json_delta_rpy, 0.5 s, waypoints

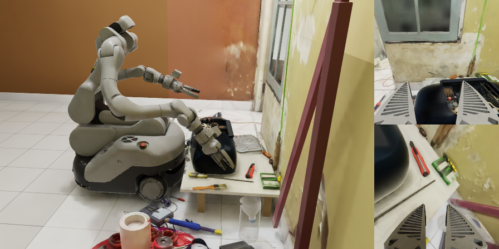R 605 -313 289, 62 0 -78, 61 -62 49, 50. L 408 246 515, 93 1 -37, 0 -100 -1, 119. Camera 549 -1830 1065, -9 93 -34, 99 10 0

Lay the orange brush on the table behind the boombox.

{"right": {"position": {"x": -168.8, "y": -44.7, "z": -44.5}, "rotation": {"roll": 19.4, "pitch": 12.7, "yaw": -25.1}, "grip": 0.38}}
